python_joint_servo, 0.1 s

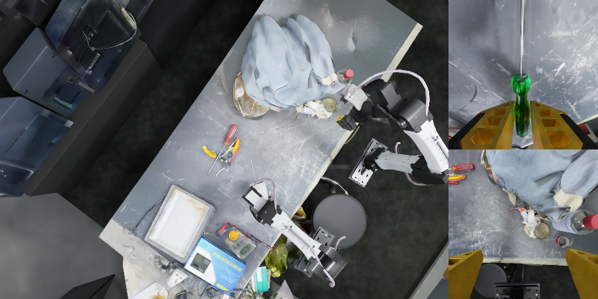R joints -14 78 98 -84 -6 -10, 278 -278 298, 44 1 -90, -2 -100 -2, 94. L joints -9 104 70 -58 1 33, 313 179 49, -1 0 -100, -67 -74 1, 16. Camera 528 134 1356, 3 -5 -100, -85 -53 0
right.servo_j([-0.239, 1.367, 1.710, -1.468, -0.109, -0.183])
right.gripper.move(0.094)
left.servo_j([-0.159, 1.808, 1.227, -1.005, 0.013, 0.577])
left.gripper.move(0.016)

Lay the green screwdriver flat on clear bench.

left.servo_j([-0.180, 1.773, 1.186, -1.019, 0.024, 0.082])
left.gripper.move(0.000)
